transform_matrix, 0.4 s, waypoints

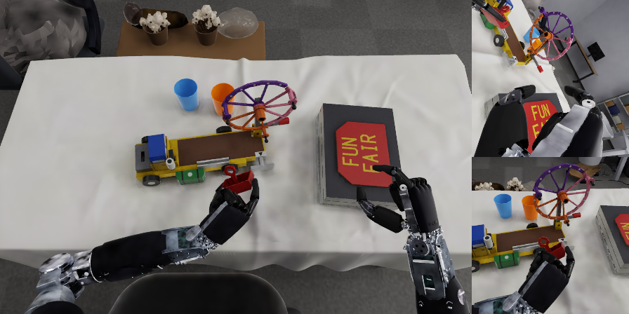R 322 -283 201, 77 60 -22, 51 -38 77, 43, tips 28 8 145, 17 73 142, 2 26 75, -14 30 76, -32 34 79. L 346 -32 114, 94 -29 -20, -12 -80 59, 73, tips -16 0 142, -7 95 137, 6 33 70, 22 35 69, 39 39 69. Camera 112 -23 772, 42 0 -91, -1 -100 0
right matrix: -0.375 0.512 0.773 0.322 0.708 -0.379 0.595 -0.283 0.598 0.771 -0.221 0.201; gripper: 0.043; thumb: 0.028 0.008 0.145; index: 0.017 0.073 0.142; middle: 0.002 0.026 0.075; ring: -0.014 0.030 0.076; little: -0.032 0.034 0.079
left matrix: 0.328 -0.120 0.937 0.346 0.532 -0.797 -0.288 -0.032 0.781 0.592 -0.197 0.114; gripper: 0.073; thumb: -0.016 0.000 0.142; index: -0.007 0.095 0.137; middle: 0.006 0.033 0.070; ring: 0.022 0.035 0.069; little: 0.039 0.039 0.069

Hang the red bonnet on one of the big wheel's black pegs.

right matrix: -0.376 0.512 0.773 0.322 0.708 -0.379 0.596 -0.283 0.598 0.771 -0.220 0.201; gripper: 0.050; thumb: 0.028 0.009 0.145
left matrix: 0.061 -0.159 0.985 0.397 0.201 -0.965 -0.168 -0.086 0.978 0.209 -0.027 0.079; gripper: 0.027
